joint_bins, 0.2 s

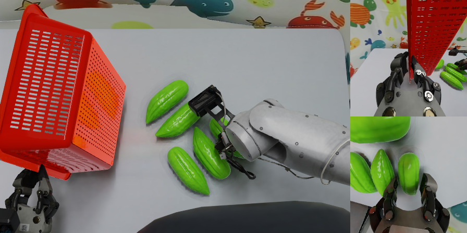R joints -25 -55 0 -96 -23 29 65, 372 -99 30, 13 10 -99, 59 -81 0, 60. L joints 143 -51 -87 -126 56 15 35, 285 284 221, 99 -10 0, -10 -99 10, 6. Camera 187 34 1026, 23 -1 -97, -3 -100 0

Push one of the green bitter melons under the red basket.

136 132 131 117 131 132 138 142 128 123 125 128 123 119 127 0
